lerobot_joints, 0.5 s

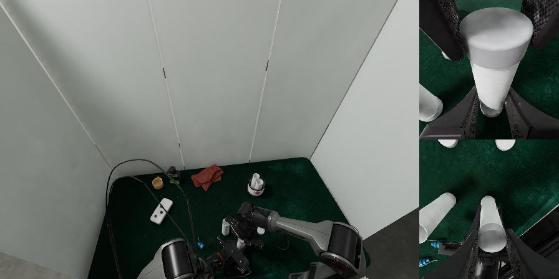R joints 52 93 -58 0 62 97, 170 -94 133, -2 -1 -100, -71 -70 3, 34. L joints -75 122 -36 -21 -53 4, 167 -89 47, 50 -71 -49, -82 -57 -1, 31. Camera -80 37 975, 70 -4 -71, -8 -100 -3
{"right_j1.pos": 52.1, "right_j2.pos": 92.8, "right_j3.pos": -57.7, "right_j4.pos": -0.1, "right_j5.pos": 61.9, "right_j6.pos": 97.1, "right_grip.pos": 34, "left_j1.pos": -75.1, "left_j2.pos": 122.1, "left_j3.pos": -36.1, "left_j4.pos": -20.7, "left_j5.pos": -53.2, "left_j6.pos": 4.2, "left_grip.pos": 31}

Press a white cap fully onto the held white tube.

{"right_j1.pos": 52.0, "right_j2.pos": 95.6, "right_j3.pos": -54.4, "right_j4.pos": -0.2, "right_j5.pos": 56.8, "right_j6.pos": 97.2, "right_grip.pos": 0, "left_j1.pos": -75.1, "left_j2.pos": 122.1, "left_j3.pos": -36.0, "left_j4.pos": -20.7, "left_j5.pos": -53.2, "left_j6.pos": 3.9, "left_grip.pos": 0}
